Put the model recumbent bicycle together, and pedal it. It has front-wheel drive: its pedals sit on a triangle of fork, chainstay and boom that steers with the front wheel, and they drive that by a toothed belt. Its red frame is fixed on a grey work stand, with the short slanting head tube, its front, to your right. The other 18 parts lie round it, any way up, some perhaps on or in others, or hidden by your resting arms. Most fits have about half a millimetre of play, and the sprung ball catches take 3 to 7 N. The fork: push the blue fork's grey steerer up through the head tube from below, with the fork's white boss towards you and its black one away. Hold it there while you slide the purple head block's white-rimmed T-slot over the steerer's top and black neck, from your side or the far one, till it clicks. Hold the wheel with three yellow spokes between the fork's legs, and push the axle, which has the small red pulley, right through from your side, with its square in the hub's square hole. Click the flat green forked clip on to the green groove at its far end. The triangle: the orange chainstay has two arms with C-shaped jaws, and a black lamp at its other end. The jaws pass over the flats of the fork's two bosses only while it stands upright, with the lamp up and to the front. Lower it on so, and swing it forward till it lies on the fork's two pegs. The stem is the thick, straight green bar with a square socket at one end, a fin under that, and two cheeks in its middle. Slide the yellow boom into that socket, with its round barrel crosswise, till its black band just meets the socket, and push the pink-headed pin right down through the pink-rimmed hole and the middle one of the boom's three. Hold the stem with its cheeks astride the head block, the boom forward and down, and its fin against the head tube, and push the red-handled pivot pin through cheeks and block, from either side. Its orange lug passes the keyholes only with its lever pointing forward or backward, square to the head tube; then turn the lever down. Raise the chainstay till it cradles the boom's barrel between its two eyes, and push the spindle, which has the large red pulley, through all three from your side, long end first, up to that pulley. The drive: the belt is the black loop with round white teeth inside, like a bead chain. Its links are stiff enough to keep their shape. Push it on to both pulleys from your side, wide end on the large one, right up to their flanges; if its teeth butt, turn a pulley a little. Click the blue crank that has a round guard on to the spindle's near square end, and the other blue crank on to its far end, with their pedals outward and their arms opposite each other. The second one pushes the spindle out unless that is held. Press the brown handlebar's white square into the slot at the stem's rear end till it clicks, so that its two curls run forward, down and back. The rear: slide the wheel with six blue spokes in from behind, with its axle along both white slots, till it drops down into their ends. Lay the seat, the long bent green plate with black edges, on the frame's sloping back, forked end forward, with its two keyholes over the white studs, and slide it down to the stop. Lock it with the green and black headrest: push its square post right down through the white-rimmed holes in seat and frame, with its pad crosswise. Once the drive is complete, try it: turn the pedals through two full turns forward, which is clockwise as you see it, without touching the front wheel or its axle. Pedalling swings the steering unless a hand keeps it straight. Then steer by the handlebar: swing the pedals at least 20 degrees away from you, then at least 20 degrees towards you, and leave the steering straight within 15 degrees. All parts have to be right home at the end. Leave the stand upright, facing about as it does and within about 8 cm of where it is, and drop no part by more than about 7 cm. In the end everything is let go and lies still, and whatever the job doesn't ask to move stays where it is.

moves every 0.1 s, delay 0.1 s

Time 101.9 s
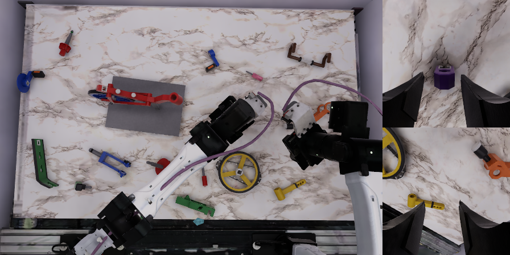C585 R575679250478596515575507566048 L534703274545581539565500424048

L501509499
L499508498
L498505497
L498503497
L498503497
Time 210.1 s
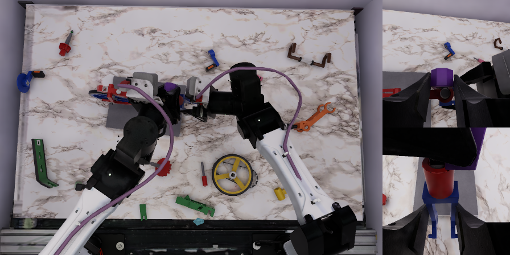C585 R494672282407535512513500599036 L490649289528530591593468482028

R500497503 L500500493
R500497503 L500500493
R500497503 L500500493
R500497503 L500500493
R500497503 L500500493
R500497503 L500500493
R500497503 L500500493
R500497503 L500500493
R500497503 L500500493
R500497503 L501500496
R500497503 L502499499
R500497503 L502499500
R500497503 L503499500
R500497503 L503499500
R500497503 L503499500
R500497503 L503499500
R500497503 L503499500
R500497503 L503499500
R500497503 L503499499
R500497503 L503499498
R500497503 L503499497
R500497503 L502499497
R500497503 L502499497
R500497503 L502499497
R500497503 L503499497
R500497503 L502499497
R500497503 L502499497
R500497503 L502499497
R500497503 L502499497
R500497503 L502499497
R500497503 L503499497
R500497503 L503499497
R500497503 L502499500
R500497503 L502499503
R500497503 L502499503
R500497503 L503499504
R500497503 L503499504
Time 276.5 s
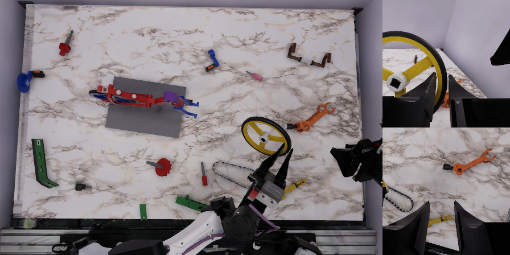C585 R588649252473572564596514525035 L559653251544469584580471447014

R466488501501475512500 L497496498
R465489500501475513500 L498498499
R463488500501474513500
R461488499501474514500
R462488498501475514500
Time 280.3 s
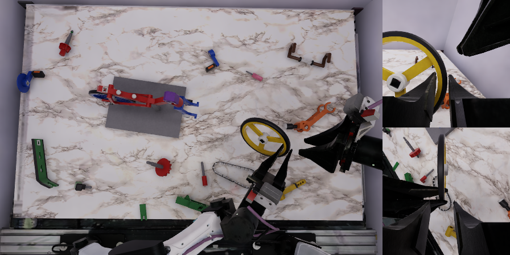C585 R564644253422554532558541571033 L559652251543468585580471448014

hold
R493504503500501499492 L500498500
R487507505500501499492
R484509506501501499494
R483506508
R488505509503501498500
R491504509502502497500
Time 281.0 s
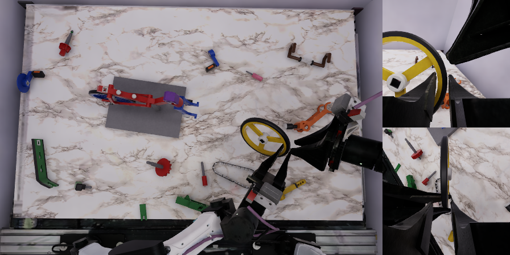C585 R559647254421553532557543570026 L559652251543468585580471448014

R493505509502501497500
R493505508501501497500
R493505507502501497500
R493506506501501497500
R495503505502501497500
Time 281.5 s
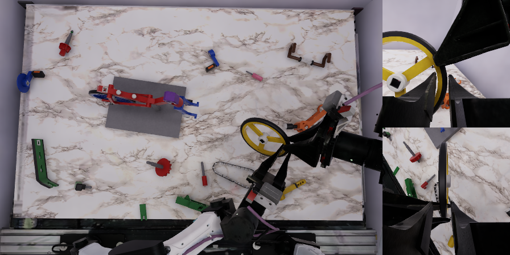C585 R557649255422553532558543570026 L559652251543468584580471448014

R497501505502501497500
R499500505502500497500
R499500503
R499500503
R499500503
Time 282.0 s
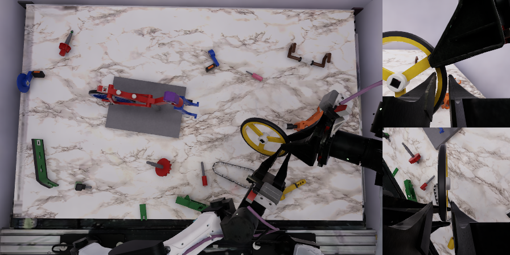C585 R556649256422554533558542570026 L559652251543468584580471448014

R499500503
R500499503
R501498502
R501498502
R500498501
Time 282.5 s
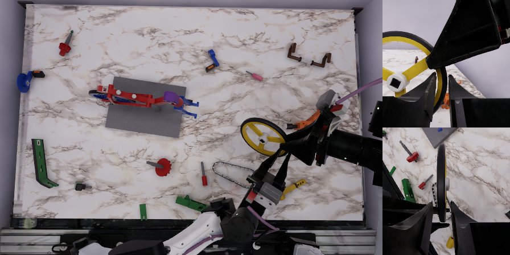C585 R556650256423555533559541570026 L559652251543468584580471448014

R500497501
R500498501
R500498501
hold
R500500500500500501475
R500500500500500501475
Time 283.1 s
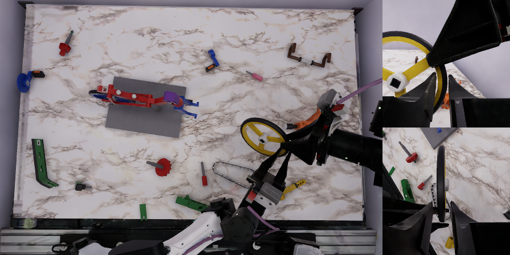C585 R556649257423555533559540570016 L559652251543468584580471448014

R500500499500500501484
R500501500500500500491
R500501500500500500491
R500501500500500500491
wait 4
L500499500500500500516
L500499500500500500516
L500499500500500500515
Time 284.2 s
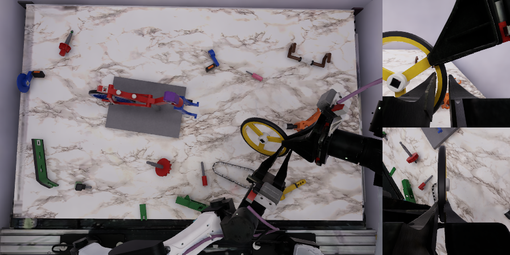C585 R556649257423555533559540570010 L559652251543468584580471448020

hold
R500501498 L501504501
R500501498 L501506501
R500501498 L501506501
R500501498 L499508495
L496509490
L490514479
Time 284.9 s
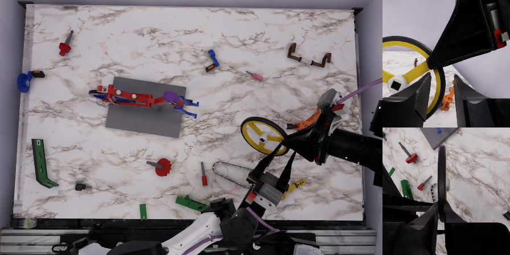C585 R556649257423555534559540570010 L559650250543467584580470448028

L484520467
R494505503503497501491 L485518472
R489509507507494502491 L488509483
R482514513512490503491 L490502496500497499500
R476514520518486504491 L490503502500496501500
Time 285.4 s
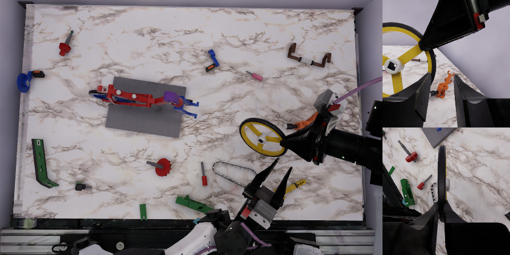C585 R554653257423555532557540571010 L557654241546467582578470445028

R474510523520485505491 L485491504500496499500
R475508524521485506491 L480479506501495498500
R478507523519487506491 L477469507501495496500
R479511523517487506491 L475462511502495494506
R478513523516487506491 L474465514502495495506
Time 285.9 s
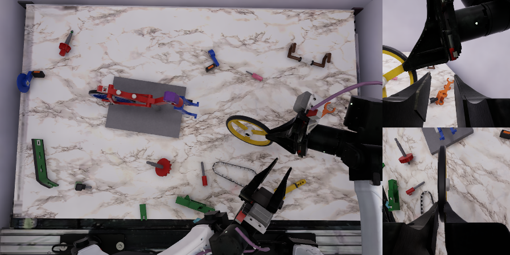C585 R547658262417548529545526585010 L553643242541462583577466446030

R478512522515487506491 L476473515502495498505
R478512521515488506491 L476477517502495500500
R479511520515488506491 L476478518503495501500
R480510518514489505491 L478481518503495502500
R482508516512489505491 L478482520503495504500
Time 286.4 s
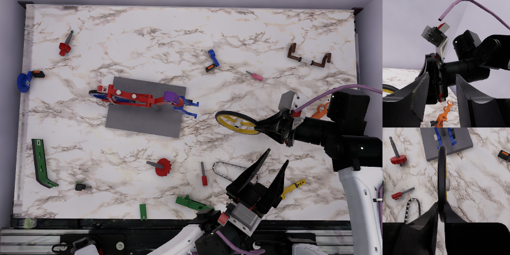C585 R541663267413542526534515593010 L542627248531455584577460450034

R483508514511490505491 L479483521503496506500
R485506512510491505491 L482485521503496507500
R486506512509492505491 L481486524503496508500
R485506510509492505491 L481488526504496509500
R486507510507492505491 L483491526503496510500
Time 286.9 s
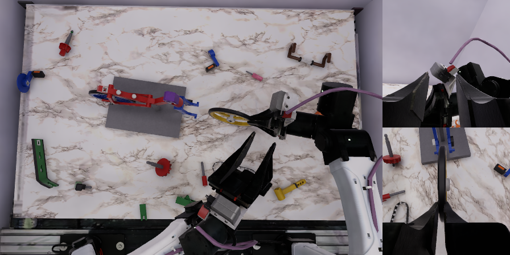C585 R538665271411539523528507596010 L533617255525451584579460453034

R486508509507492505491 L482491528503496511500
R486508509507492505491 L481490529503495512500
R486506509508492505491 L483491528503496512500
R488503507506493504491 L481492531503495512500
R490502505504494504491 L481492532502496513500
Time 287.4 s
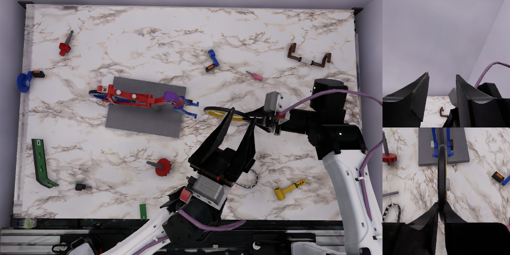C585 R536668273409536520522501598010 L521610268521449583586468459034

R492501504503496504491 L482492531502496512500
R493499504502496504491 L480493532501496513500
R493498504502497504491 L479495533501496513500
R493498503502497504491 L481499532500496514500
R494498503502497503491 L479502533499496514500
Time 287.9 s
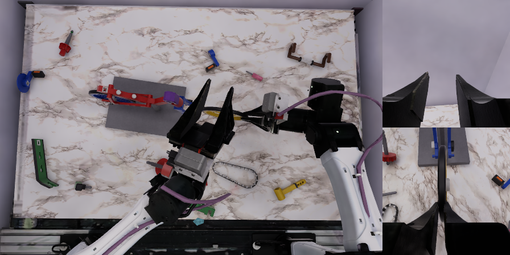C585 R535669273408535519520500598010 L510606280519449584592478466034

R496498503502498502491 L479504534499496515500
R498498502 L480505532498497514500
R499497503 L477506533498497514500
R500496502 L477508532497497514500
R500497502 L478509531497497514500
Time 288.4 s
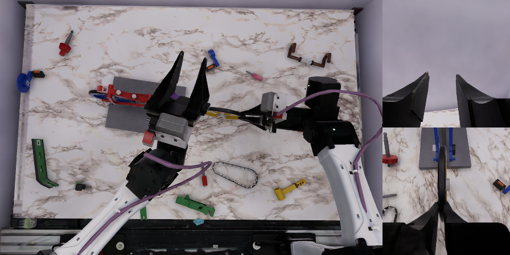C585 R534669274407533517518499598010 L500607292520452585595490472034

R500498501 L476511531496497513500
L475513531495497513500
L476516530494498512500
L475519530493498512500
L475522530493498512500
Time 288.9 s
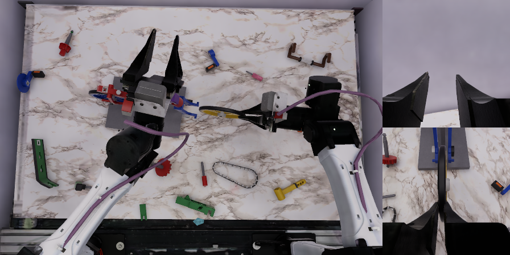C585 R533668274407532518518499598010 L487610304520458588598502479034

L477523529493498512500
L475526530492498512500
L474530530491499511500
L476533530490499511500
L475539531489499510500
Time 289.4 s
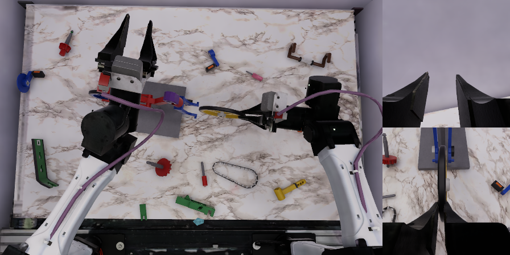C585 R533668274407532518518499598010 L476613312520464591598510482034

L475542531488499510500
L477545531488499510500
L474550531486499509500
L473551529486499509500
L474549527487499508500
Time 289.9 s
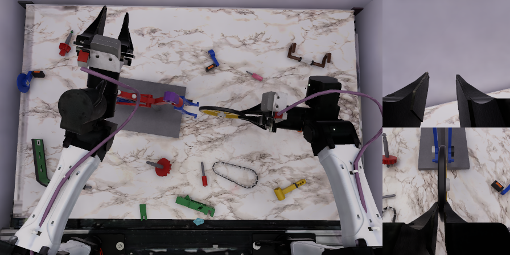C585 R533668274407532518518499598010 L462621320520475595597518484034

L472549526487499507500
L471549525487500507500
L472548523487500506500
L470550521486500505500
L470551520486500505500
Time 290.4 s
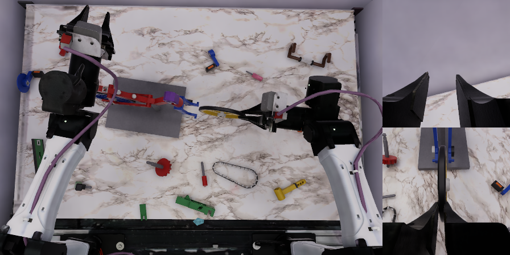C585 R533668274407532518518499598010 L450631326519487597596522484034

L472550518486500504500
L470552517486500504500
L469553516486500503500
L471552514486500503500
L469554513486500502500
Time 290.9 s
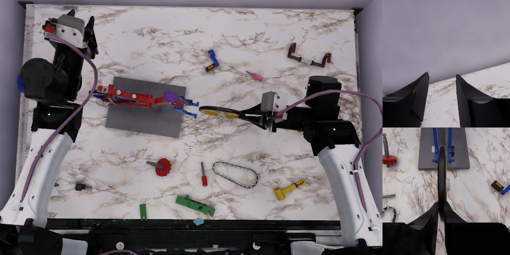C585 R533668274407532518518499598010 L438641329518499598596524482034

L469554511486501501500
L471552510486501501500
L469554508486501500500
L470554506486501500500
L472553504486501499500
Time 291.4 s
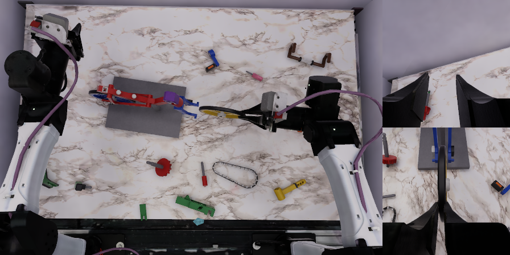C585 R533669274407533518518498598010 L425655331518512598595522480034

L471555503486501499500
L470557501485501498500
L472555500486501498500
L471556498486501497500
L472557496486501496500
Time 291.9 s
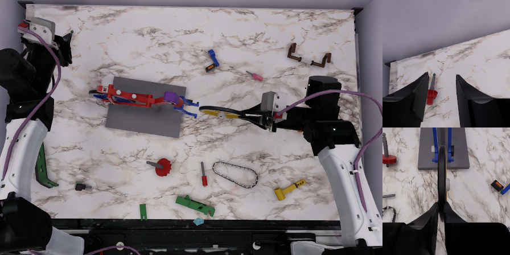C585 R533669274407533518518498598010 L414666330517523596596518478034

L474555495486501496500
L474557493486501495500
L475557491486501495500
L477554491487502495500
L484545493489502496500
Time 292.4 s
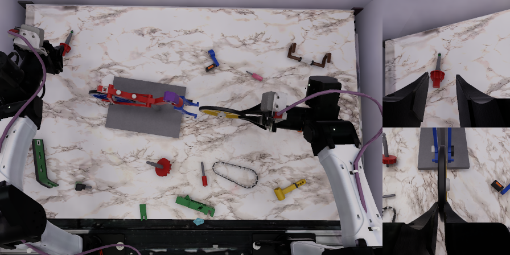C585 R533669274407533518518498598010 L403681327518535592597510477034

L488542493490502496500
L491538494491502496500
L492536495492502496500
L490536495492501496500
L491535495492501496500
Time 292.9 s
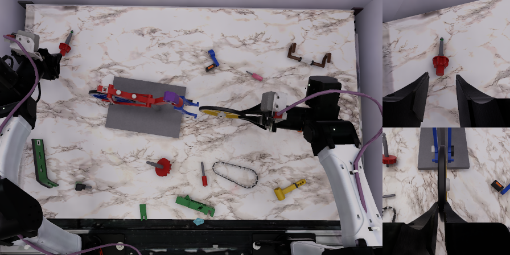C585 R533669274407533518518498598010 L399687324520540589597505476034

L493532495493501496500
L494530496493501497500
L494530496494501497500
L494530496494501497500
L494530497494501497500
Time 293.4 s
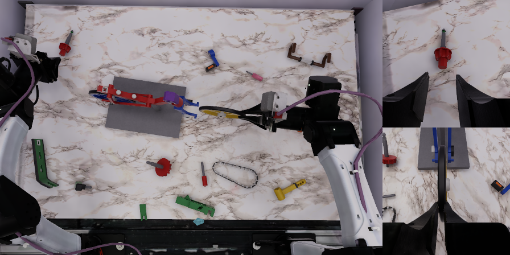C585 R533669274407533518518498598010 L396690323521543588597502476034

L496528497494500498500
L497526498494501498500
L499524499495501498500
L499523499495501498500
L499523499496500498500
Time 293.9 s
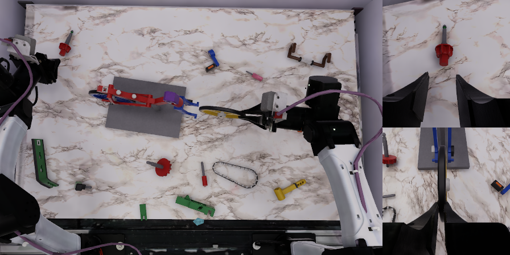C585 R533669274407533518518498598010 L396692323521544587597501476034

L498523499496500498500
L498522499496500499500
L498514499
L499503500
L500495501
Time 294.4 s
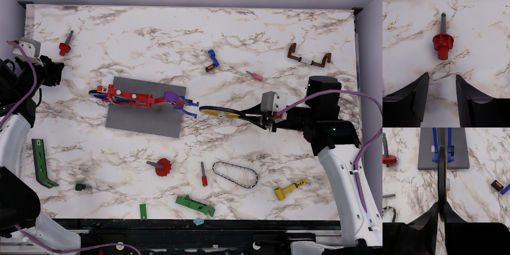C585 R533669274407533518518498598010 L395699322522547585597498476034

L500494502
L500495501
L500495501
L500495501
L500495501
L500495501
L501496500
L500497500
L500497500
L501497500
L501497500
L501497500
L500497500
L500497500
L500497500
L503501507
L505505513501501502500
L505506516
L504512517
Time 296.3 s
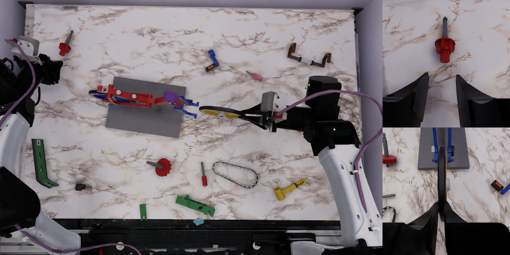C585 R533669274407533518518498598010 L395696324522545586597500475034

L506524515
L505533512496499500500
L504535510495499500500
L502531508495498500500
L501526510496498500500
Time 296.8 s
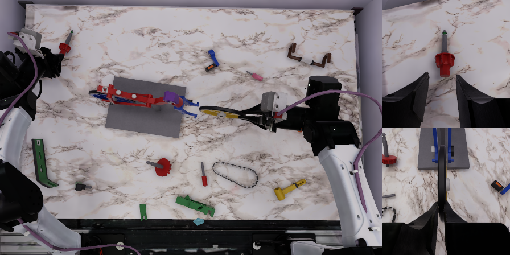C585 R533668274407533518518498598010 L397696329523544587596502474034

L502526510496498500500
L502528508496498499500
L503530504495498499500
L502530501494498499500
L501527500495498499500
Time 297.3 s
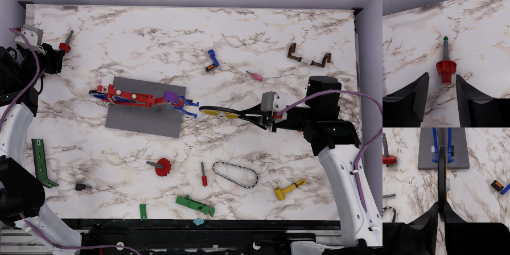C585 R533668274407533518518498598010 L397696332523543588596503473034

L501525501495498499500
L501526500495498499500
L501524500495498499500
L501517499496498499500
L501506499
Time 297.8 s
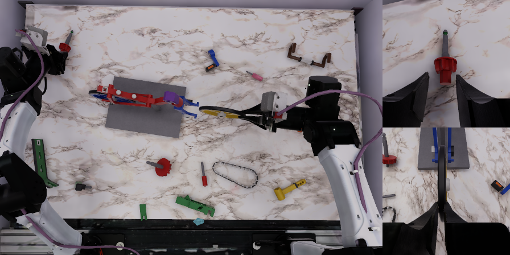C585 R533668274407533518518498598010 L397703332522546586597502474034

L500498500
L500496500
L500496500
L500496500
L500496500
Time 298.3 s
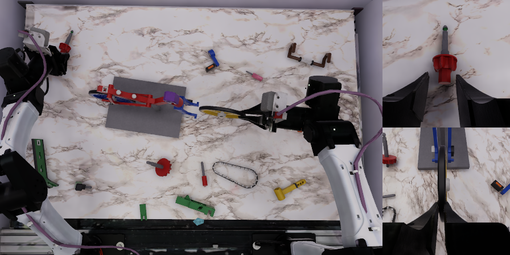C585 R533668274407533518518498598010 L397704332521547586597501476034

L500496500
L500496500
L500496500
L500496500
L500496500
L500496500
L500496500
L500496500
L500496500
L500496500
L500496500
L500496500
L500497500501500500466
L500497500501501500466
L500497500501501500478
L500497500501501500486
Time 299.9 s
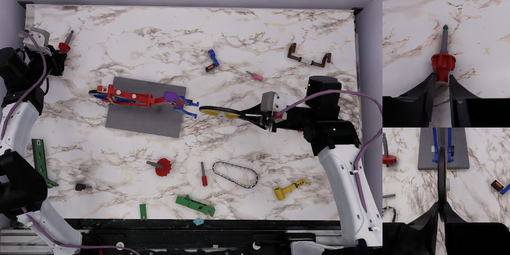C585 R533668274407533518518498598010 L397704332521547586597501476016

L501497501501501500486
L501497501501501500486
L501497501
L501497501
L500497501
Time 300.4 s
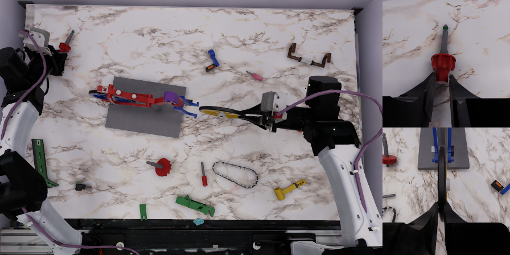C585 R533668274407533518518498598010 L398704331522547586597501475016

L500498501
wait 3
L500483501
L501466501
L512448506505502501490
L522436511509503501490
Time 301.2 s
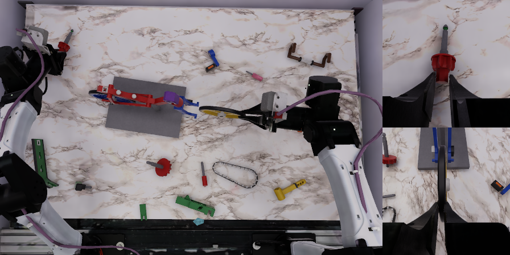C585 R533668274407533518518498598010 L398700332522547586597501475016

L531435512512505500490
L539441511511506499490
L541448509510506498490
L539448508511506498490
L538444506512505499490
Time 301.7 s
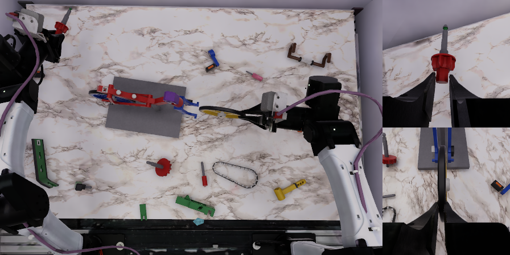C585 R533668274407533518518498598010 L411674336528533590594506468016

L538439505513505499490
L539436503514505499490
L539435502515505499490
L538437499514504498490
L538440497513504498490
